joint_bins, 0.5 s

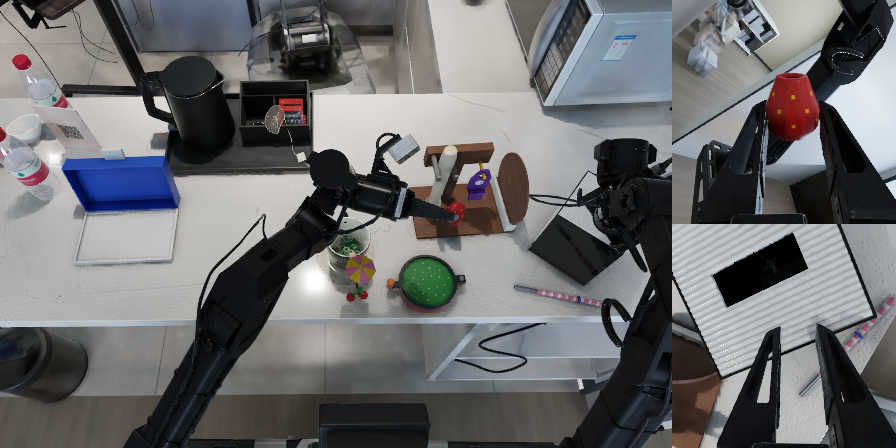R joints -7 115 -106 54 -21 54, 404 -441 196, 34 -41 -85, -89 -44 -14, 21. L joints -38 145 -122 -45 -72 -77, 354 -135 308, -33 -94 9, -48 25 84, 29. Camera 2 28 918, 48 1 -88, 1 -100 0

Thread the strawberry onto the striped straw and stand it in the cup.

96 114 155 138 184 150 54 128 128 128 128 128 128 65
